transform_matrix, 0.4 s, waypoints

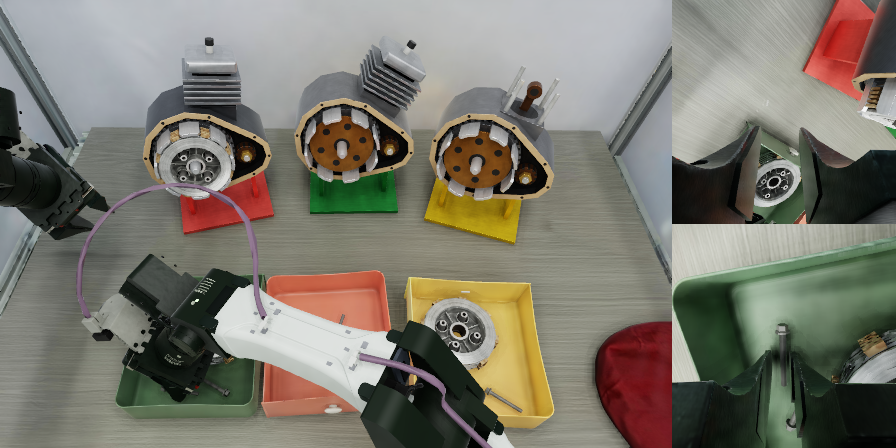R 227 230 22, -9 55 -83, 97 -14 -20, 13. L 423 356 172, 57 5 -82, 63 -67 39, 31. Camera 4 0 709, 60 1 -80, 2 -100 0
right matrix: 0.228 0.969 -0.093 0.227 0.822 -0.140 0.552 0.230 0.522 -0.202 -0.829 0.022; gripper: 0.013
left matrix: 0.530 0.630 0.568 0.423 0.741 -0.670 0.051 0.356 0.413 0.394 -0.821 0.172; gripper: 0.031

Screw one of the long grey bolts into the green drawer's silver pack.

right matrix: 0.227 0.968 -0.105 0.226 0.832 -0.136 0.537 0.228 0.506 -0.209 -0.837 0.017; gripper: 0.000
left matrix: 0.530 0.630 0.568 0.423 0.741 -0.670 0.051 0.355 0.413 0.394 -0.821 0.172
